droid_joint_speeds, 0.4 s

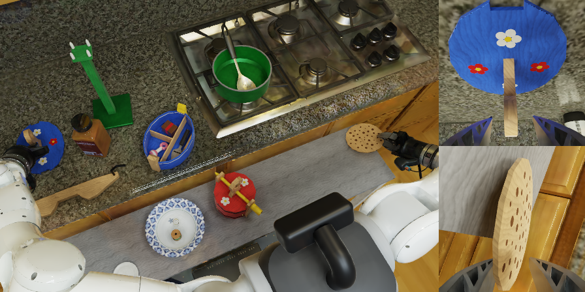R joints 67 -12 -158 -75 -17 -14 -66, 268 -571 -65, 82 21 -53, 44 34 83, 24. L joints -33 -38 75 -58 58 -15 19, 661 516 89, 74 -3 -68, 4 100 0, 35. Camera 1 194 977, 42 -20 -89, -43 -90 0

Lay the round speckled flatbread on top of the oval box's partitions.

[-0.18, -0.21, 0.06, -0.17, 0.13, 0.02, -0.08, 0.72, 0.00, 0.00, 0.00, 0.00, 0.00, 0.00, 0.00, 0.57]
